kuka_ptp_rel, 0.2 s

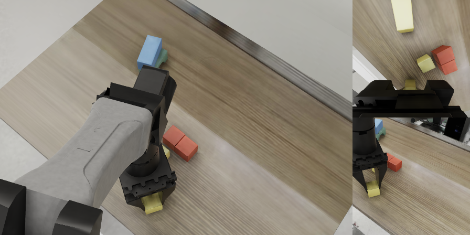R joints 23 82 44 -52 0 -35, 169 45 27, -1 0 -100, 85 -52 -1, 26. Camera 49 -107 750, 33 28 -90, 64 -77 0

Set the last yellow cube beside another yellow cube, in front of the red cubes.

PTP_REL {A1 0.40, A2 -1.93, A3 3.25, A4 -2.82, A5 0.50, A6 -3.04}
GRIP(0.0)
